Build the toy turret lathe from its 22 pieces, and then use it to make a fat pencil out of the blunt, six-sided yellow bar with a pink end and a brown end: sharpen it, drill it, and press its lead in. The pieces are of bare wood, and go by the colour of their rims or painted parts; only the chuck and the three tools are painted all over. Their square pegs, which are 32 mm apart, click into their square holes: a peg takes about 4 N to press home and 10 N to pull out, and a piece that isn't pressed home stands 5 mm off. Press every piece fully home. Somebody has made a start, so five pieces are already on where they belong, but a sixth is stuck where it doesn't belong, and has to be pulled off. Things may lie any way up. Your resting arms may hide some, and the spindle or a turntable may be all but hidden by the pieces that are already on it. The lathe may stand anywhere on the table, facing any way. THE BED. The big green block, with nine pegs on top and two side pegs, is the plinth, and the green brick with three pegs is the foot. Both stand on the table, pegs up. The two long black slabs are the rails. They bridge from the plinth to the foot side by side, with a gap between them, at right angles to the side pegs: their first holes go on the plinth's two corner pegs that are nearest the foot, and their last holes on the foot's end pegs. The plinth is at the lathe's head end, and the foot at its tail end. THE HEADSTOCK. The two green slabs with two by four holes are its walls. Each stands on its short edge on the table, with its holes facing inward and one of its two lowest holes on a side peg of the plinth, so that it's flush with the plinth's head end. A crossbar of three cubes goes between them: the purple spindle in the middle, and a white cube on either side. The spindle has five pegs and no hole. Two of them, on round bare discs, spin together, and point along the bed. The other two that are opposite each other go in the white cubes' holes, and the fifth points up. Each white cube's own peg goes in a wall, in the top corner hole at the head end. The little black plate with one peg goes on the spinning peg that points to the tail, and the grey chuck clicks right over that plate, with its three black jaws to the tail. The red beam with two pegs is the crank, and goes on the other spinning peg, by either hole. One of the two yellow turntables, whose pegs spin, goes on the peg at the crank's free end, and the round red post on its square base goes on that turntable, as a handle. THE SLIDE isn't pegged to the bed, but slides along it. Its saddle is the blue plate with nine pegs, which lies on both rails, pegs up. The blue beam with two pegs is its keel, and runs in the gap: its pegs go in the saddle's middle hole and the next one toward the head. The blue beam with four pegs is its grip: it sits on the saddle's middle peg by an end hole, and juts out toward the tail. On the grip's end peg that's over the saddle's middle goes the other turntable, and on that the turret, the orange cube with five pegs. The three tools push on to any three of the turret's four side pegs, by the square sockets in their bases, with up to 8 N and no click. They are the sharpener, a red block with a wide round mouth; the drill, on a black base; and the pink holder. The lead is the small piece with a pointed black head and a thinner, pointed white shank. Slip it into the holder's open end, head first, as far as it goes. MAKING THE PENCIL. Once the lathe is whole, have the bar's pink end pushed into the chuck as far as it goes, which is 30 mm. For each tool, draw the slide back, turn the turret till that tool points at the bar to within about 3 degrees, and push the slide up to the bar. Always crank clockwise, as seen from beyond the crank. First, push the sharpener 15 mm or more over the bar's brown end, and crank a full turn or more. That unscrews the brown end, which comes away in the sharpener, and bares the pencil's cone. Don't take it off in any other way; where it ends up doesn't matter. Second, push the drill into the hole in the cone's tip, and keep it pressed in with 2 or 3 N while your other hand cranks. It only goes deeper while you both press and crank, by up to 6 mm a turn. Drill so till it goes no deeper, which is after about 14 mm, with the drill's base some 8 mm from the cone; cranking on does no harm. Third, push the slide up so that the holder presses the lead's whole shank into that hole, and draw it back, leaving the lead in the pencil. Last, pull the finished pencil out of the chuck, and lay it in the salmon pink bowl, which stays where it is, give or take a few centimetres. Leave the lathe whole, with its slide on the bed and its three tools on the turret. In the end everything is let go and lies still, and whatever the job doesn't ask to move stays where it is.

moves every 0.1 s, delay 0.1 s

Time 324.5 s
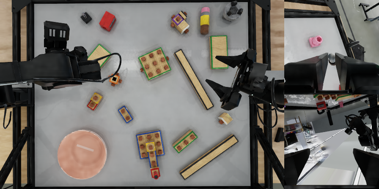C589 R545635274409515540458476413080 L423646296459561567538444574011

L495506508496506511490
L494507509496507513490
L494505508496506511490
L494505508496505511490
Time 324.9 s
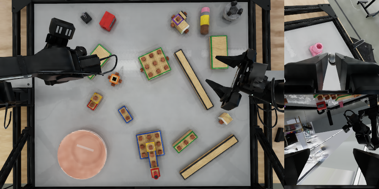C589 R545635274409515540458476413080 L420649299456559568552456573011

L493507508495506513490
L493506507495506511490
L493506507495505510490
L494506507496505510490
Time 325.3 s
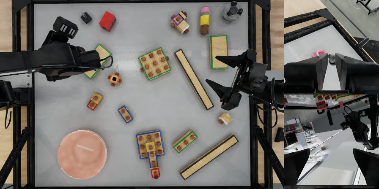C589 R545635274409515540458476413080 L418651302452557567562468571011

L493506507496505511490
L496503504497503507490
L496503503497503506490
L495504504497503507490
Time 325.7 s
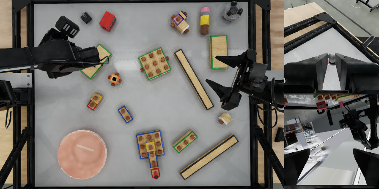C589 R545635274409515540458476413080 L415653304449554567569479569011

L494505505496503508490
L496504504496503507490
L497503503497503506490
L497504502498502505490
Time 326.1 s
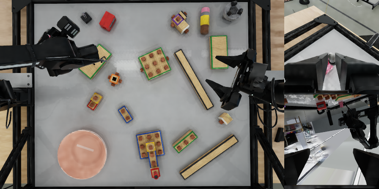C589 R545635274409515540458476413080 L413655305447553566574490567011

L497505502499501503490
L498505501499501502490
L499504501
L499504501499501502490
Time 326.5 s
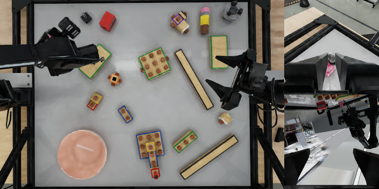C589 R545635274409515540458476413080 L413656306446552566575494566011

L498505502499501502490
L497505501499501503490
L498505501499501503490
L499504501499501503490
